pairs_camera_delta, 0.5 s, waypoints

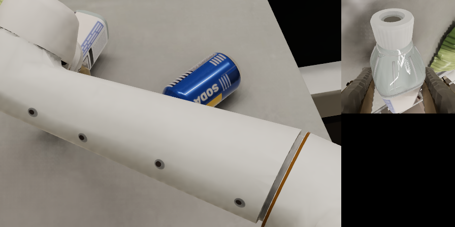R -162 -60 815, -8 1 100, -85 -52 -6, 71. Camera 666, 0 -60 -80

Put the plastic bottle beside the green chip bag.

position x=-3 y=+13 z=+17 rotation rx=-0.1 ry=+0.1 rz=-0.3 grip=-41
